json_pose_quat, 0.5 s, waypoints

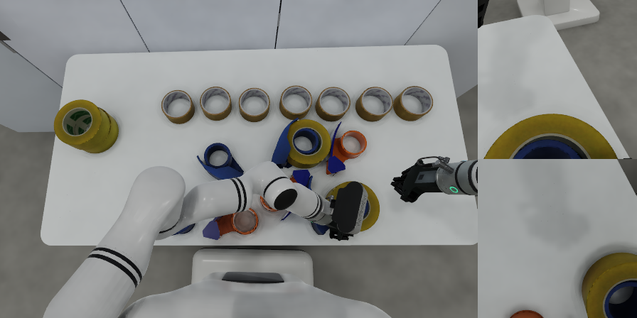R 275 -309 163, 12 20 -97, -87 50 0, 0. L 184 -229 58, -17 -62 -77, -96 27 -1, 29. Camera 159 17 849, 24 4 -97, 1 -100 -4
{"right": {"position": [0.275, -0.309, 0.163], "rotation": [0.103, -0.498, 0.859, 0.059], "gripper": 0.000}, "left": {"position": [0.184, -0.229, 0.058], "rotation": [0.271, 0.566, -0.750, 0.209], "gripper": 0.029}}

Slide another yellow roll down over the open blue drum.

{"left": {"position": [0.182, -0.229, 0.070], "rotation": [0.273, 0.571, -0.746, 0.208], "gripper": 0.036}}
